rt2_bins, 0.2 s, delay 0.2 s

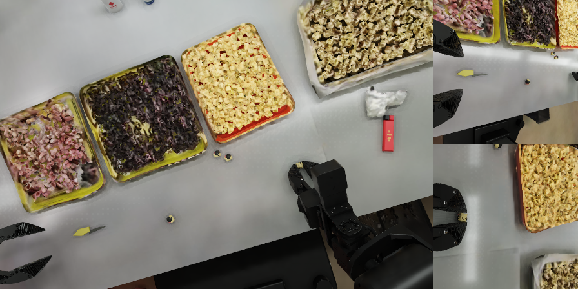R 265 -217 18, 57 2 -82, 4 -100 0, 14. L 260 337 99, 0 -65 -76, -100 0 -1, 50. Camera 284 -79 847, 10 3 -99, -28 -96 -6

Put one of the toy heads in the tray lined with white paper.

0 146 117 142 129 127 130 255 128 128 128 128 128 128 116
